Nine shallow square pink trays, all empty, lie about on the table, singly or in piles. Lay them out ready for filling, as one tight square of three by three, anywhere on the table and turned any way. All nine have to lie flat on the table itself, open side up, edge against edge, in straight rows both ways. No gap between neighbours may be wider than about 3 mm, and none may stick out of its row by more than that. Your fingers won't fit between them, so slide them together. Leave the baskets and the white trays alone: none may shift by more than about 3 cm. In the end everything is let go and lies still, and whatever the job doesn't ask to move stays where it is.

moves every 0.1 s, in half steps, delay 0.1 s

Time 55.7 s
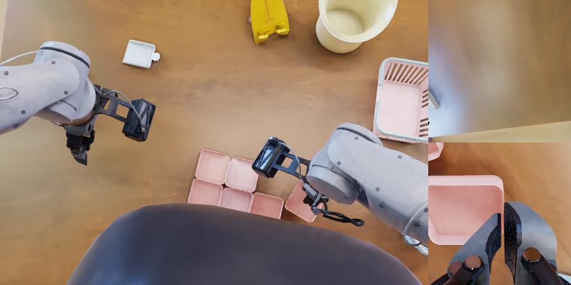C576 R543744291499600499545501589001e599649245 L442736313500600500477500403120e386639273

R423500564502460499499
R450510544502470499499
R469516528502480499499
R489512512500492500499
R495506504
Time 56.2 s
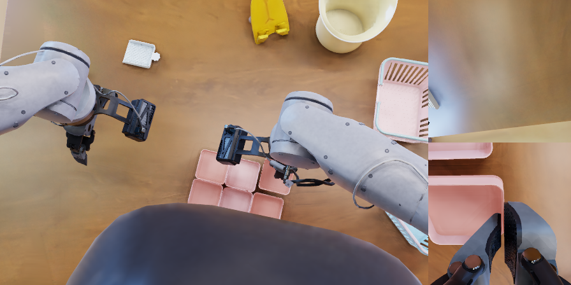C576 R532746301499600500524500597001e586650254 L442736313500600500477500403120e386639273

hold
hold
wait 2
R504510499
R512520499
R512526499
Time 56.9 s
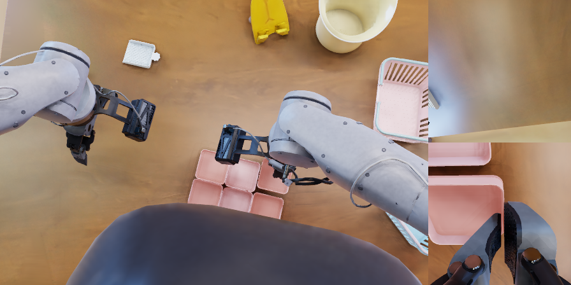C576 R532748301498600500524501597001e585651254 L442736313500600500477500403120e386639273

R508526500
R501520498
R494512493
R492504494
R490502495
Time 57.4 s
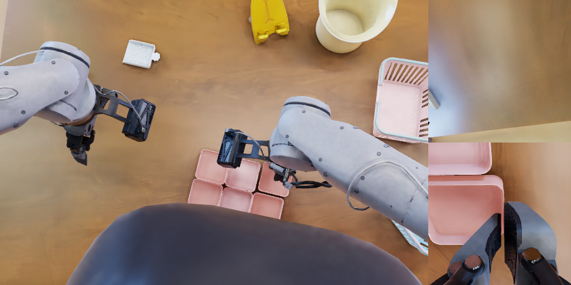C576 R532752300498600499524501597001e585653254 L442736313500600500477500403120e386639273

R492500494
R492500494
R494500495
R496500495
R497500497
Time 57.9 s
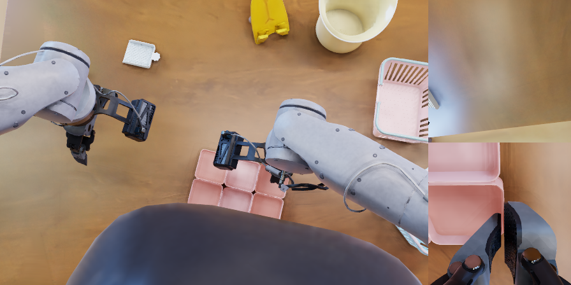C576 R531752299498600500524501597001e584653254 L442736313500600500477500403120e386639273

hold
R500500500499500498524
R502498499499500498524
R500484500500500500517
R502468499
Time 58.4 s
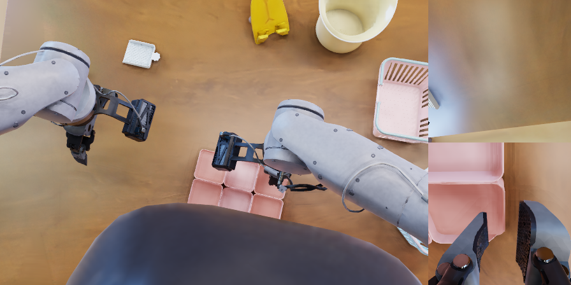C576 R530752298499600499524501597023e586652253 L442736313500600500477500403120e386639273

R523446493
R545432483
R575426470
R591426461
R604430455
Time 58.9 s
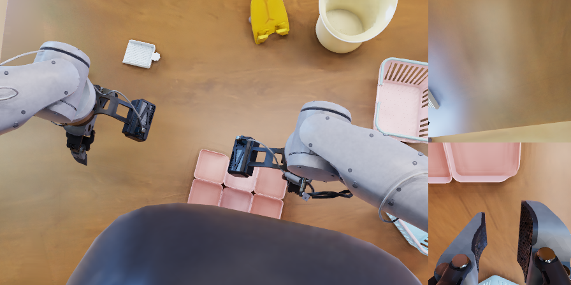C576 R542737292499600499523502597023e598644246 L442736313500600500477500403120e386639273

R605434453
R597446455
R590456459
R566480470
R546498480
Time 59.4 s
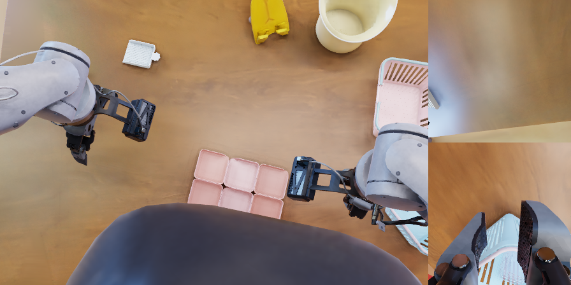C576 R563725281499600499524501597023e614636231 L442736313500600500477500403120e386639273

R520502490
R509500495
hold
hold
hold
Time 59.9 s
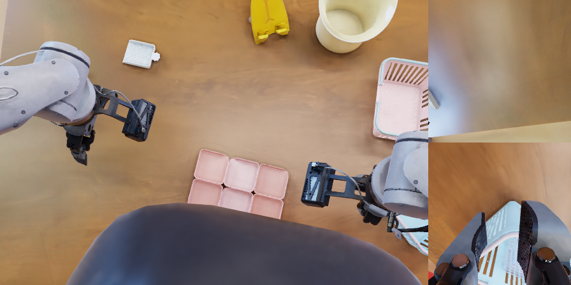C576 R566726280499600499524501597023e617635227 L442736313500600500477500403120e386639273

hold
hold
hold
hold
hold
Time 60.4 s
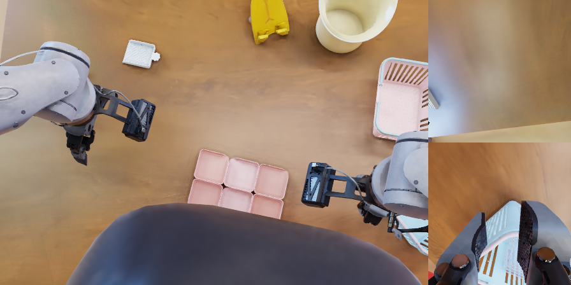C576 R566726280499600499524501597023e617635227 L442736313500600500477500403120e386639273

hold
hold
hold
hold
hold
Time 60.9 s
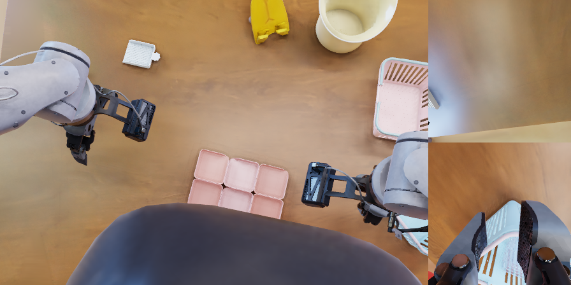C576 R566726280499600499524501597023e617635227 L442736313500600500477500403120e386639273

done
